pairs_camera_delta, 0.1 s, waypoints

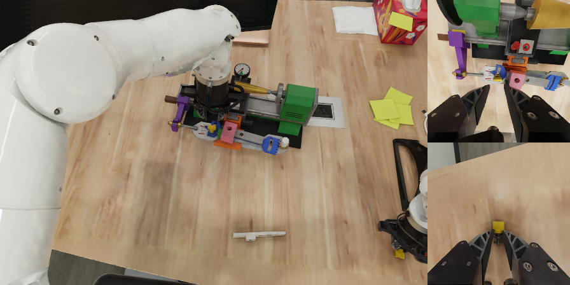R 475 261 748, 14 66 74, -95 -13 29, 16. L -6 -62 767, 0 52 85, 99 12 -7, 28. Camera 802, 0 -47 -88

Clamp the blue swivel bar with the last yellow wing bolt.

R: position x=-5 y=-8 z=-6 rotation rx=+0.1 ry=+0.1 rz=+0.5 grip=-8 | L: position x=+0 y=+1 z=-5 rotation rx=-0.6 ry=-0.9 rz=-2.5 grip=-1
